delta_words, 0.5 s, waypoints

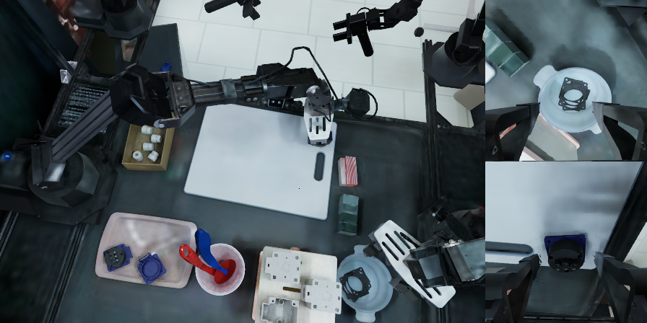R 206 737 356, 33 94 -4, 10 1 100, 61. L 278 652 18, 0 100 0, 62 0 -79, 59. Camera 769, 0 94 35, 100 0 0

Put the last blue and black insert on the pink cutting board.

R right 1 down 2 tipaway 0 close 37 L right 4 up 17 away 12 tipaway 0 open 2
